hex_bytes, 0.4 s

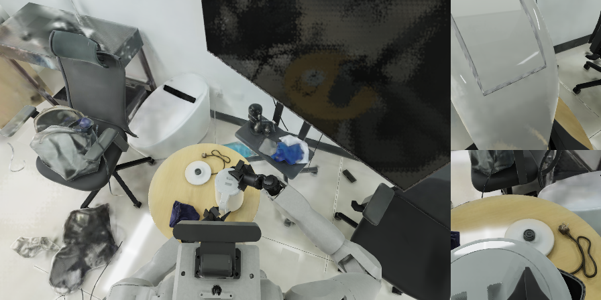R 8 1041 480, -78 42 47, 51 0 86, 0. L -15 1153 344, 73 28 63, 65 2 -76, 35. Camera 1295, -1 87 50, 100 2 0

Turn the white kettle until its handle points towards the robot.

80E7FE7FB800800800FFF8248FB8BB8977FF7BC981
